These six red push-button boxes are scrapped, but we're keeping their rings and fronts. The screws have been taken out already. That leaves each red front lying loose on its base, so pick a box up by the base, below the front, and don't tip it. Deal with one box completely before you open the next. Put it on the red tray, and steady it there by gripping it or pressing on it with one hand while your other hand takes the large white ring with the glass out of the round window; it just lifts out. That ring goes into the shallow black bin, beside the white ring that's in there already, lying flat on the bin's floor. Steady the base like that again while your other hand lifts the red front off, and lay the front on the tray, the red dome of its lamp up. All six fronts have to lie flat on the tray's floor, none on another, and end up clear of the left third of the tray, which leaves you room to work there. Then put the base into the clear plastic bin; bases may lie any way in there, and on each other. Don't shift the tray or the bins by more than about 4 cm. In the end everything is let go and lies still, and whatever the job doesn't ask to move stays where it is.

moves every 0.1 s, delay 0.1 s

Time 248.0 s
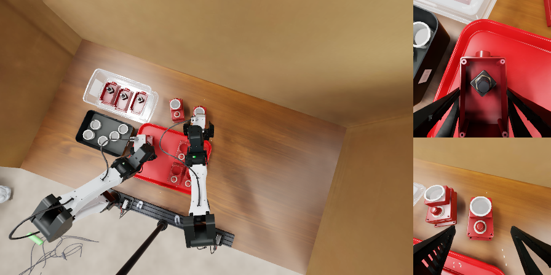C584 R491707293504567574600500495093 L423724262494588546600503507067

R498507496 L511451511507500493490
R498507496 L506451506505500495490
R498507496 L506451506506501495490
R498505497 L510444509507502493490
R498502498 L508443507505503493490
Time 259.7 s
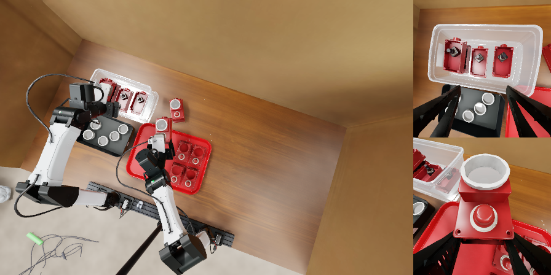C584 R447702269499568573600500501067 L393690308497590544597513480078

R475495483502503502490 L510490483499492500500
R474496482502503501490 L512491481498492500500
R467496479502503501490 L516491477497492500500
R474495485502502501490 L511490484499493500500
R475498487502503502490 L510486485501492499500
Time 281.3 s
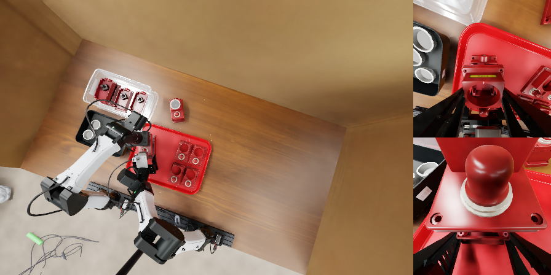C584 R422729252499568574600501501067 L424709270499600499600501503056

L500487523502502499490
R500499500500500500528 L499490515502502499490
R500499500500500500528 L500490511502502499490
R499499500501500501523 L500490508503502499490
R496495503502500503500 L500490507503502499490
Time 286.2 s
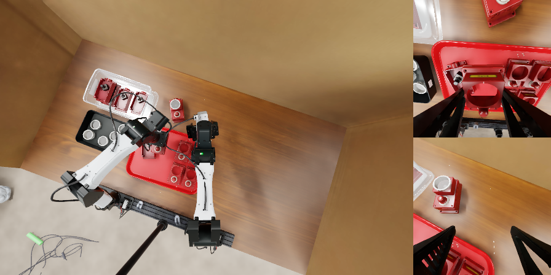C584 R494703291492576565599500512093 L446705269500600501597500476056

R503475518508499501500 L517530492499505501490
R502475518508499501500 L510537490498502502490
R502474517508499501500 L503534487496501504490
R502476513508500502500 L500531488497500503490
R502478511508500502500 L500527491
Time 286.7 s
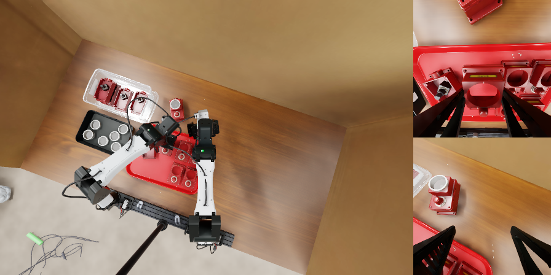C584 R494705293492576564599500513093 L453715268501600501595500470056

R502481510507500502500 L499525491
R502484508506500502500 L498523491498499502490
R502487507505500502500 L498521491498499502490
R502488506505500502500 L498519491498499502490
R502487506505500502500 L498515491498499502490
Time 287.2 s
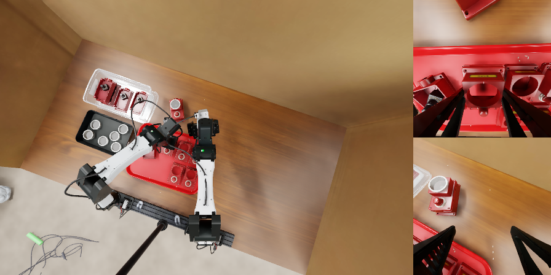C584 R494705294492576565599500513093 L453722268501600502595500469056

R502488505505500502500 L498514491498499502490
R502490505505500502500 L499515492498499502490
R502492504504500502500 L499517492498499502490
R502492504504500501500 L498517491498499502490
R502489505504500501500 L498514491498499502490
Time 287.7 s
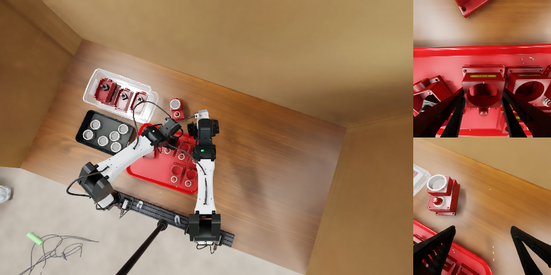C584 R494706293492576565599500513093 L453725268501600501595500469056

R502488505505500501500 L498510491498499502490
R502486506505500501500 L498509492
R502486505505500501500 L499508492
R502486506505500502500 L499508492
R502486506505500501500 L499508492
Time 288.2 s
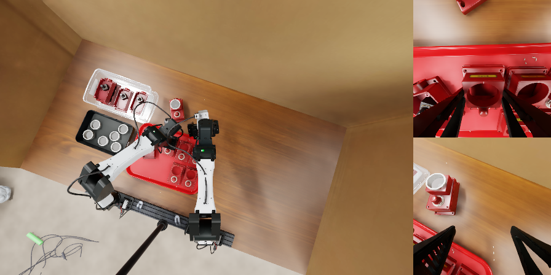C584 R494707293492576565599500513093 L453726268500600501595500469056

R502486506505500501500 L499508492
R502486506505500501500 L499508492
R502486506505500502500 L499507493
R502486506505500501500 L499504496
R502487504504500501500 L499502498
R501487504504500501500
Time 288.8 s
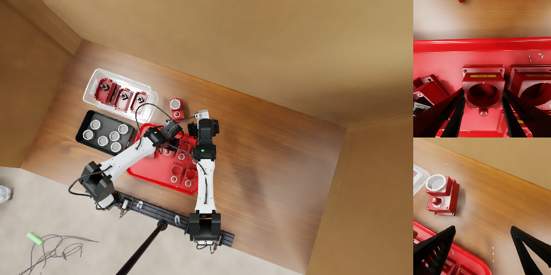C584 R494707294492575565599500513093 L453727266499600500595501470056

R501487504504500501500
R501487504504500501500
R501487504504500501500
R501487504504500501500
R501488503503500501500
R501489502
R501490502
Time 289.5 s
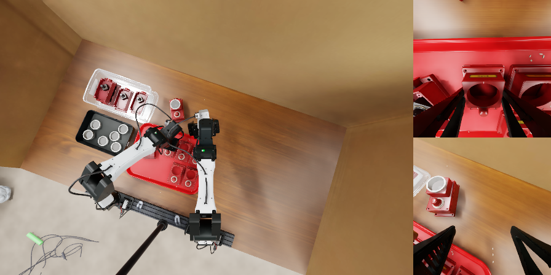C584 R495706294492575566599500513093 L453728266499600499595501470056

R500489502
R500490502
R500490502
R500490502
R500489502
R500490502
R500490502 L500500500500500500519
R500490502 L500500500500500500519
R500490502 L500499500500500500512
R500490502 L501497501
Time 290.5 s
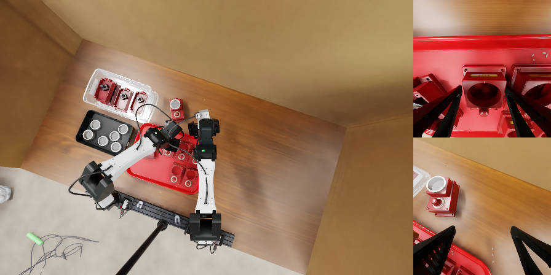C584 R495706294491575566599500513093 L452728266499600499596501470073

R500490502 L501497502
R500490502 L502497502
R500490502 L502497502
R500490502 L502497502
R500490502 L505483505502500498500
R500491502 L508468508504500496500
R500492502 L510465510505500495500
R500495502 L510454511506500494500
R500497502 L507444508505500494500
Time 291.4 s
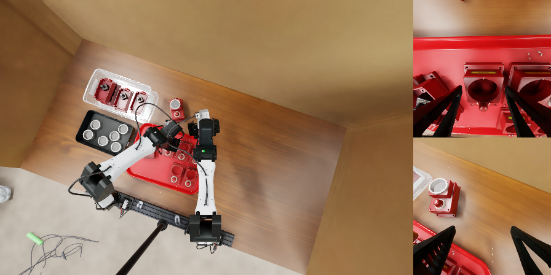C584 R495705294491574567599500513093 L452725266498600498596502470074

R500497502 L507443509506500494500
R500497502 L495449510508500495500
R500497502 L479458508508499498500
R500497502 L477467506507499500500
R493491506503501500500 L474475506511495499500
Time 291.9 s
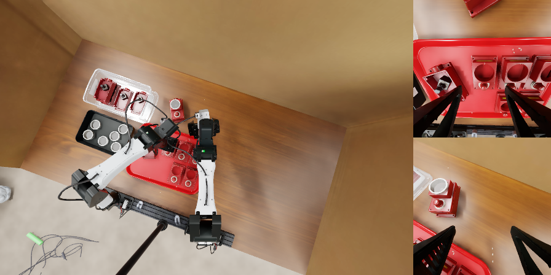C584 R495705294491574567599500513093 L451711265500600501596500471074

R486484511504502500500 L475480506516492498500
R473487512503502500500 L473482505518489498520
R460494511 L471480505519488498520
R465505505 L476483506515490499510
R466513505496502499500 L476486506514490500500
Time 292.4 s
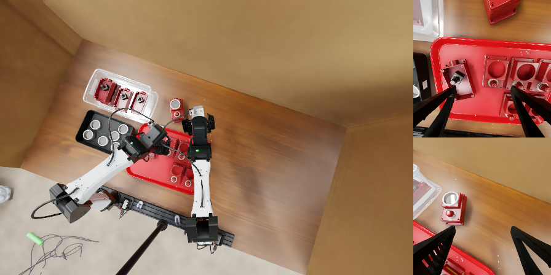C584 R487697298490569572599501514093 L442708264502598517598501480092

R466519506495503498500 L477488506515490499500
R466522508495503498500 L476488505515490499500
R459526506495502499500 L476486504516490499500
R459527507495503499500 L476486503517490499500
R464526506495503498500 L478488502516491499500
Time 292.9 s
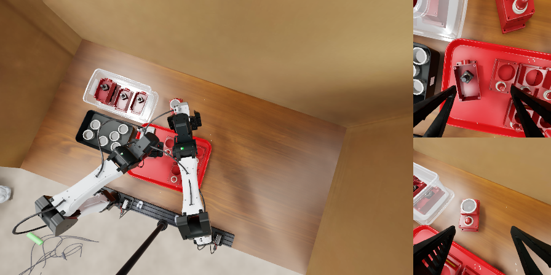C584 R472695301489568572599501514093 L435707264502594533599501490092

R472527504495503498500 L475490503517490499500
R479528502495502498500 L472492503518489499500
R487530503495502498500 L474499501513492499500
R491531503494502498500 L481502501508495499500
R494530502494501498500 L488503502504497500500
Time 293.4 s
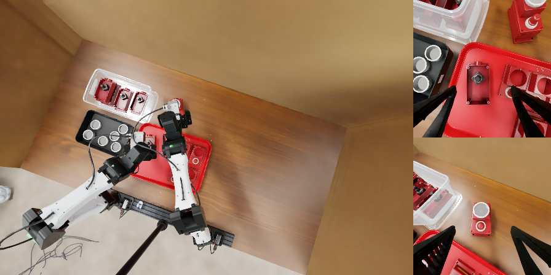C584 R462697303488568572599502514093 L427708263501588548600499500092

R495531499494501497500 L491503502
R495532497494501497500 L493500505502498500500
R496534496494501497500 L493500505
R496536496494501497500 L495500506502498501500
R496539495494501497500 L495503504
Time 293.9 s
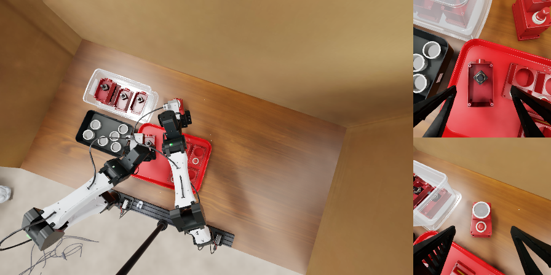C584 R462698304488569572599502514093 L426712262501587549600499501092

R496542493493501497500 L496504504501499502500
R497545491492501496500 L495505504
R497545490491501496500 L495503504
R497543491491501496500 L495500504
R497541491491500496500 L496499504
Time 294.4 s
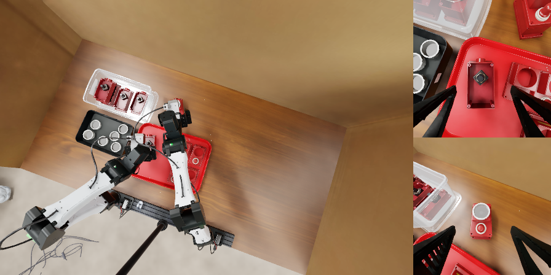C584 R462699305488568573599502514093 L426713262500588548600499501092

R497541491492500496500 L496499505
R497540491492500497500 L496499505
R496540491492500497500 L496499505
R496539491492500497500 L496498505
R496539491492500497500 L496499504
R497539491492500496500 L496498504
R497539491492500496500 L496498504
R497539491492500497500 L496498504
R496539491492500497500 L496498504
R497539491492500496500 L496498504
R497539491492500496500 L497498504
R497539491492500497500 L498498503
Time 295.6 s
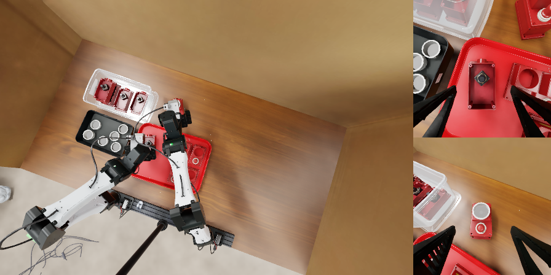C584 R462699305488568573599502514093 L425714262499587549600500502092

R497539491492500497500 L500499502
R496539491492500497500 L500499502
R496539491492500497500
R496539491492500497500
R497539491492500496500
R496539491492500497500
R497534492493501497500
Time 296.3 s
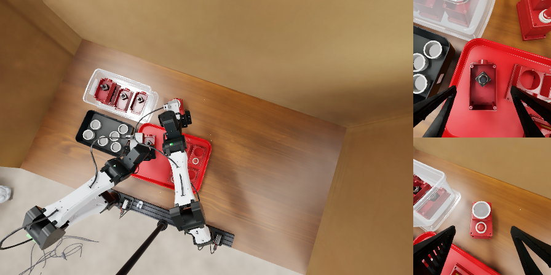C584 R462701304489569571599502514093 L425714263499587549600500502092

R498526493494501497500
R498523494495501497500
R499523494495501497500
R499523494495501498500
R499523494495500498500 L501506500
R498524494495500498500 L501513501
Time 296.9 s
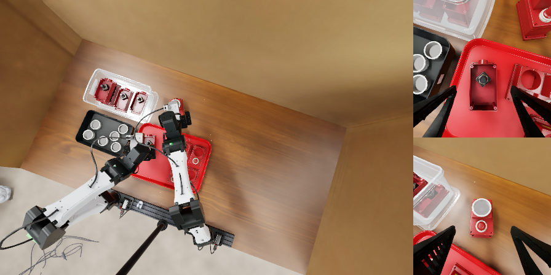C584 R462703304489570571599502514093 L425714263499587549600500502092

R498524494495500498500 L498528498
R498524494495500498500 L495542495497500502500
R499524494495500498500 L493535493496500503500
R498524494495500498500 L493528492496500503500
R498521495496500498500 L497521495
